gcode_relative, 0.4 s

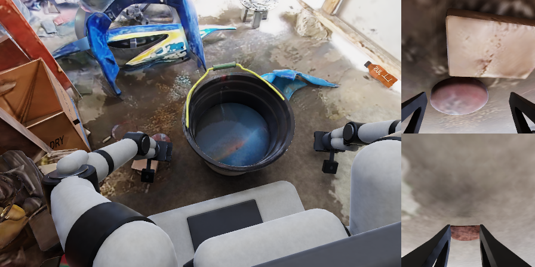R 297 -447 39, 24 -10 -96, 37 93 0, 30. L 441 153 42, 31 -2 -95, 35 93 10, 89. Camera 35 91 971, 42 -12 -90, -28 -96 0

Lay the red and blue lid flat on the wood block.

T1 G91 G1 X0.0 Y0.0 Z0.0 A0.0 B0.0 C0.0 S21.2
T2 G91 G1 X0.0 Y3.5 Z0.0 A0.0 B0.0 C0.0 S89.6
